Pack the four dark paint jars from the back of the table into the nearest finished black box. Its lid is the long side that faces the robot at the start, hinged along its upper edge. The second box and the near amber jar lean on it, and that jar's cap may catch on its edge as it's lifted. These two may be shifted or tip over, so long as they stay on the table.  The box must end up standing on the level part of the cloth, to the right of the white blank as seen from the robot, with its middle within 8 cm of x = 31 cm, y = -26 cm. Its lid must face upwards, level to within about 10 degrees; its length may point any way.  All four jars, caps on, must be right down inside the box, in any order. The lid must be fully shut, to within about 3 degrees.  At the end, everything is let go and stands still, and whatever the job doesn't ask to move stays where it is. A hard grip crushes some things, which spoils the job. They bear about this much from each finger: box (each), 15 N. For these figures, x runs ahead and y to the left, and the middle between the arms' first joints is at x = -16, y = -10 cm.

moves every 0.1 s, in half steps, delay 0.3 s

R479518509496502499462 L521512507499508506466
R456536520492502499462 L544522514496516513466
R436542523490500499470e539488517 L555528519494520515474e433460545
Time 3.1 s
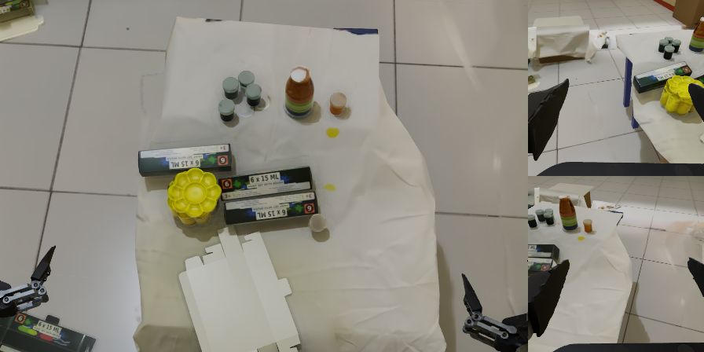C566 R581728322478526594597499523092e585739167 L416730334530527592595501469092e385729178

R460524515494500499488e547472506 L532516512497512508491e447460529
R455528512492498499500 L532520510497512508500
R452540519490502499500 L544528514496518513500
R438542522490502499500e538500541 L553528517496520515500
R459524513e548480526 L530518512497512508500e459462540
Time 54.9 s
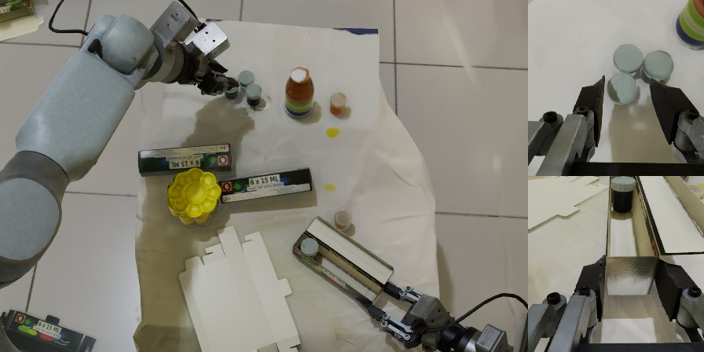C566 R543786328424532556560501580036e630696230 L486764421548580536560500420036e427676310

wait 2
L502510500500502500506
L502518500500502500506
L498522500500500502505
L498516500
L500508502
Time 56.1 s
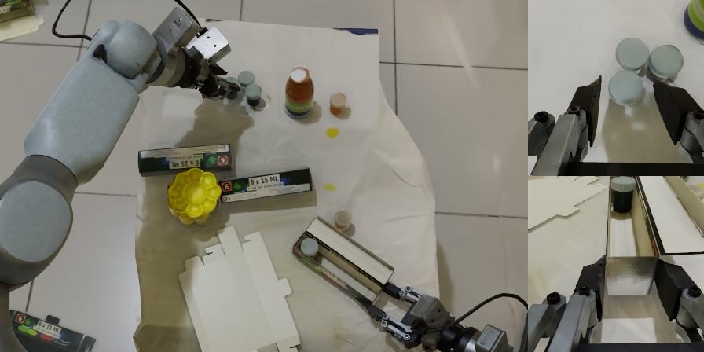C566 R543786328424532556560501580036e630696230 L487769421547581536559501420042e429679311

hold
hold
hold
L500498502500500498474
L500498502500500498474
L498500502500500500481
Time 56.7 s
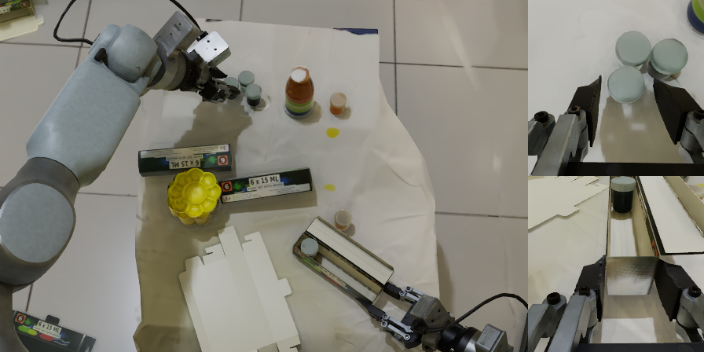C566 R543786328424532556560501580036e630696230 L487770421547581536559501420042e429681311

L502500500500500500486
L502500500500500500486
L500500498498500500486
L500470498
L498440502
L511438480502496500490
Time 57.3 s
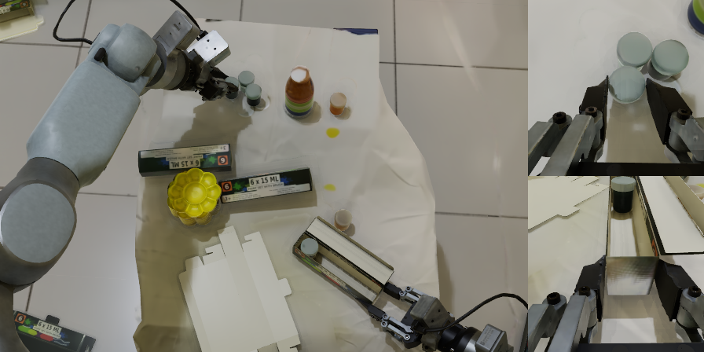C566 R543786328424532556560501580036e630696230 L487770421548581535559500419030e428679310

L524460452502494500490
L541482430496498499490
L548496425496498499490
L541502428498496498490
L540506422498496498490
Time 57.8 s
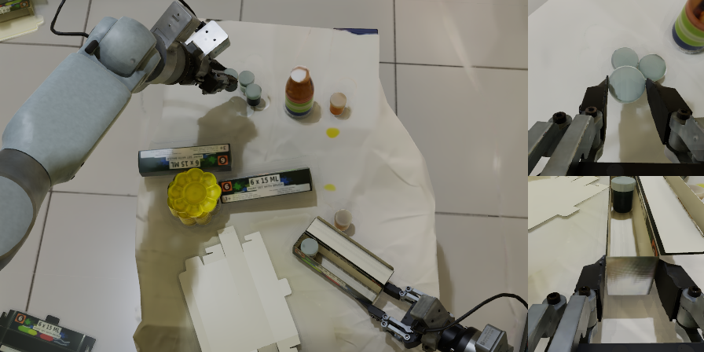C566 R543786328424532556560501580036e630696230 L489759415545581538563501422030e420669308

L531504445
L533502445498500500490
L531502441500494500490
L539502428498494500490e490472489
L531502445e503472494
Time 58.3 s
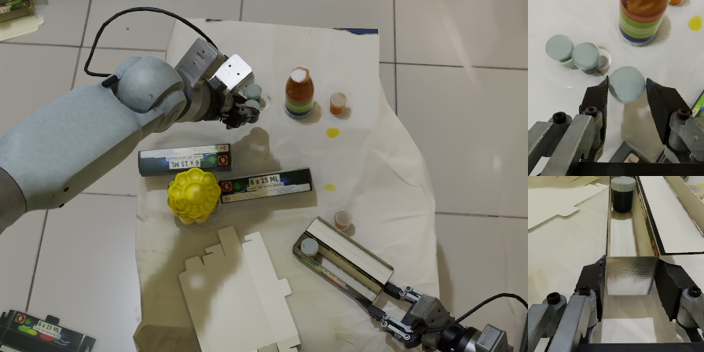C566 R543786328424532556560501580036e630696230 L496760401544580540567501426030e412663305

L528502450500498500490
L527504444500494500490
L537506427498496500490
L530500450
L526500450500498500490
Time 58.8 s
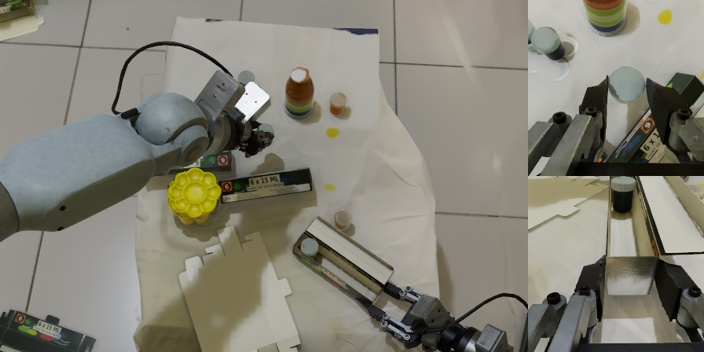C566 R543786328424532556560501580036e630696230 L503761387541581543572501430030e410659303

L529500444500492500490e506486499
L541502428498494498490e510488501
L528502450
L524504450500498500490
L529500444502494500490
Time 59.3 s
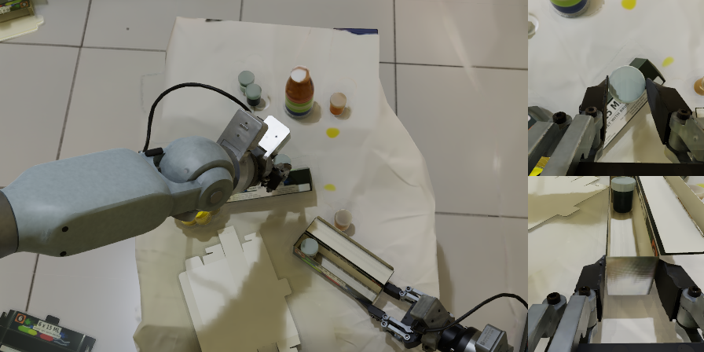C566 R543786328424532556560501580036e630696230 L511761373539581545575500434030e410657303

L541504426498496500490
L529502448
L528508452500498500490e507520507
L529514446e512528511
L537518428498498498490
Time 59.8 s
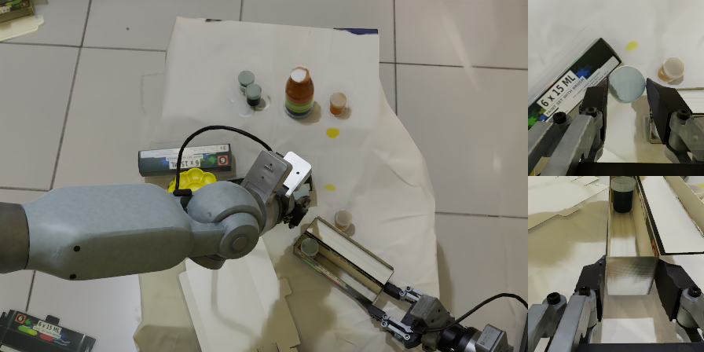C566 R543786328424532556560501580036e630696230 L518762360537581546578500437030e413658304

L526510452
L521514461
L518516467
L520518465e509528509
L515512474e505528507
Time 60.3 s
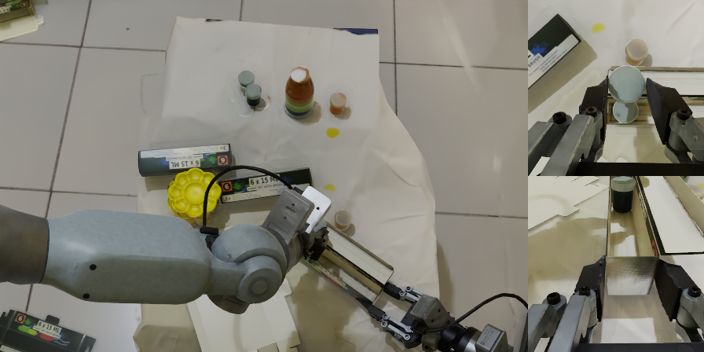C566 R543786328424532556560501580036e630696230 L524765349535580548580501440030e417662306

L513510478
L510506485
L510506487
L508506487
L508506487e501522504
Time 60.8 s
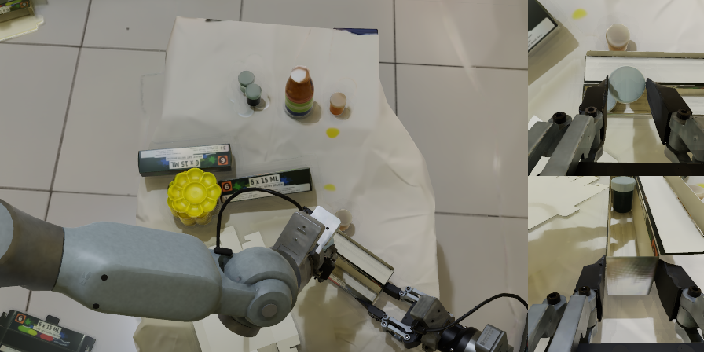C566 R543786328424532556560501580036e630696230 L527768343536581547580500440030e419666308

L508506487e498524502
L505506489
L503502496
hold
hold
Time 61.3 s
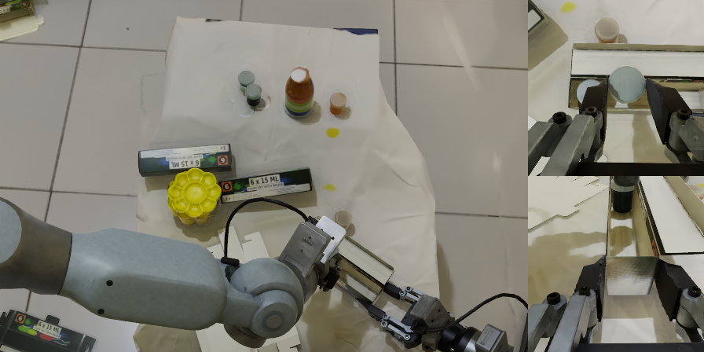C566 R543786328424532556560501580036e630696230 L529769340536581547580500440030e420669308

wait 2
L502508500
L502516500
L500512500
L498512500
L498516502e494526501
L498522500e494532501
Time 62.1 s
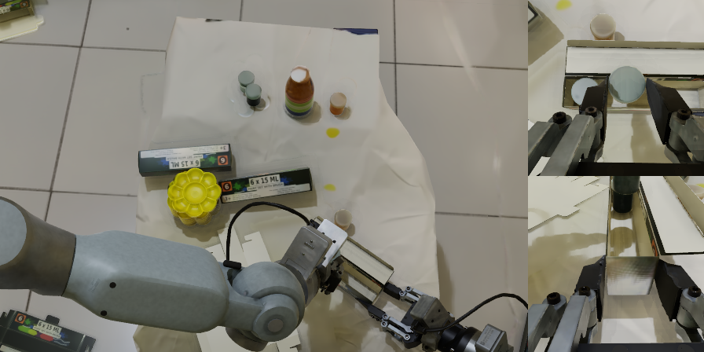C566 R543786328424532556560501580036e630696230 L529771340536581547580500439030e420671309

L498522500
L498518502
L498518502
L498518500
L500516500e496526499
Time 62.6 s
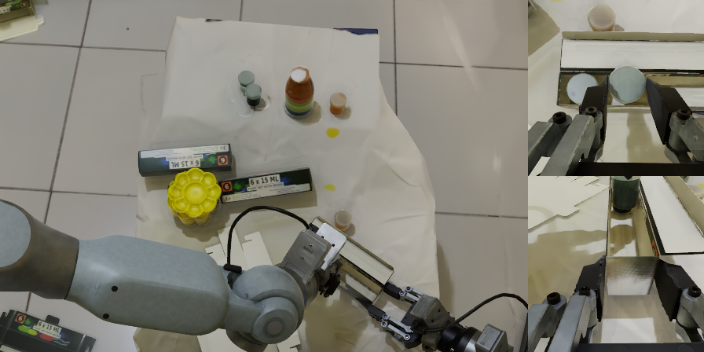C566 R543786328424532556560501580036e630696230 L529775340536580547580500439030e420676309

L500516500e494528499
L498516500
L496512503
L496512503
L496514501
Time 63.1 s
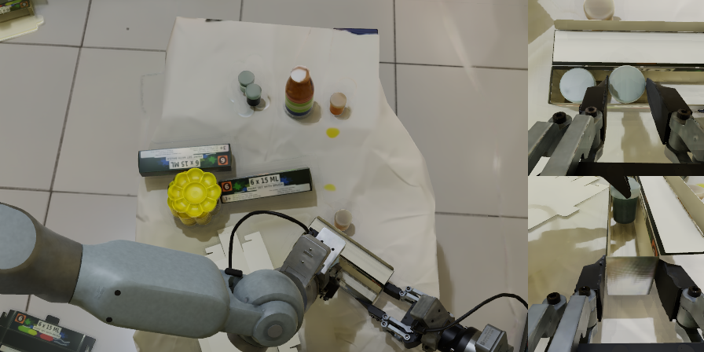C566 R543786328424532556560501580036e630696230 L530779339536580547579500439030e420680309

L494514499
L496510497e494516497
L497508496e494516497
L497506496
L496506497
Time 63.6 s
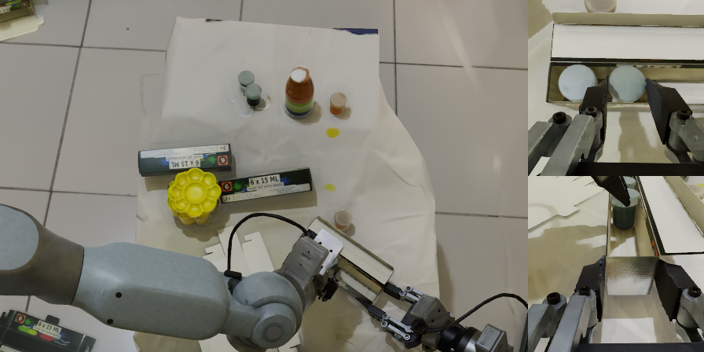C566 R543786328424532556560501580036e630696230 L529781340536580548580500439030e420682309

L496506497
L496506497
L498506498
L498506498
L498502500498500502514
L500496502498500502506
L501492504
L503486506
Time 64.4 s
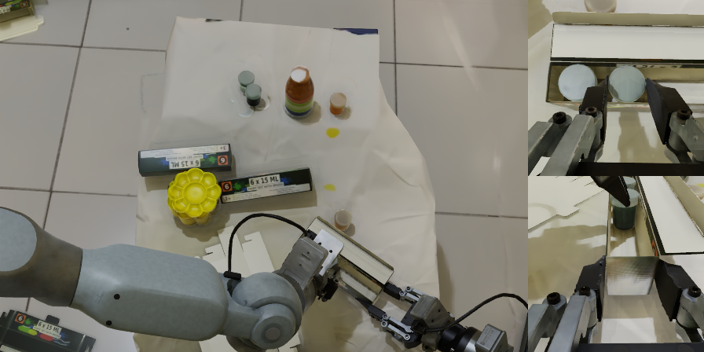C566 R543786328424532556560501580036e630696230 L529781340536580547580500439031e419683309

L496452517500496500500
L490416528500494500500e471478492
L483430553504490497500e471494492
L476474562502484498500
L469496567500482500500
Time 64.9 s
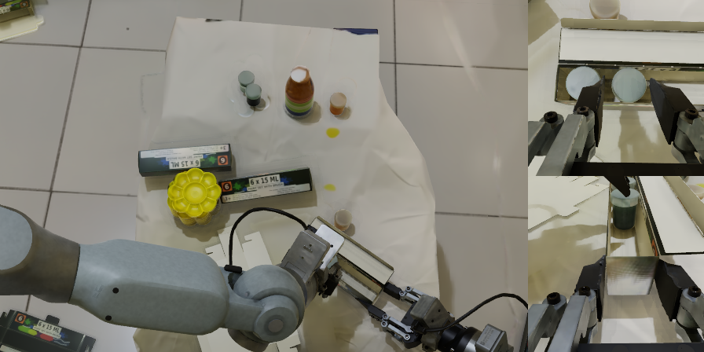C566 R543786328424532556560501580036e630696230 L528771344534581548581500442036e418681308

L482494547500490500500
L480494547500490500500
L476492560500486500500e496514499
L469490573502482500500e496518499
L480496547500488500500
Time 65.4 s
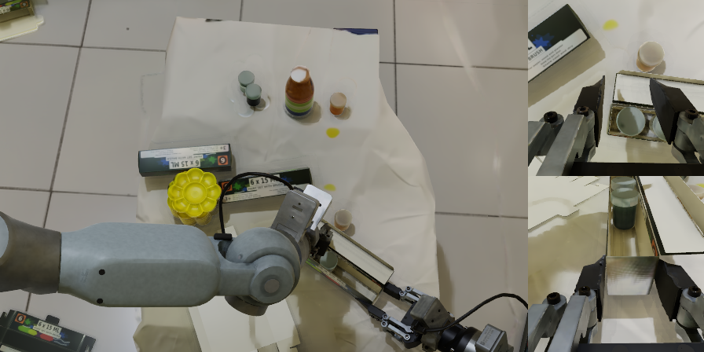C566 R543786328424532556560501580036e630696230 L523769355529581551587500450036e415681308

L480496545500488500500
L475494558500486500500
L471492570500482500500
L482492547500488500500
L482492547502490500500e502516500
